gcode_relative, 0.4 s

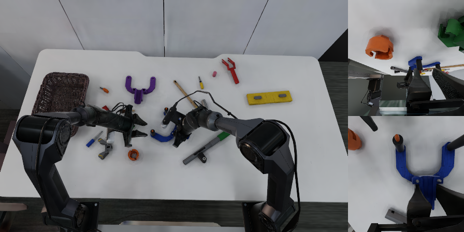R 312 -35 26, 11 22 -97, 88 -48 -1, 36. L 310 112 62, 3 -70 -71, 100 4 0, 39. Camera -9 15 903, 41 -3 -91, -1 -100 3

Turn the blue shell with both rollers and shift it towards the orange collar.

T1 G91 G1 X-1.9 Y-2.0 Z79.9 A0.2 B0.3 C2.4 S0.0
T2 G91 G1 X0.0 Y0.0 Z0.0 A0.0 B0.0 C0.0 S39.3
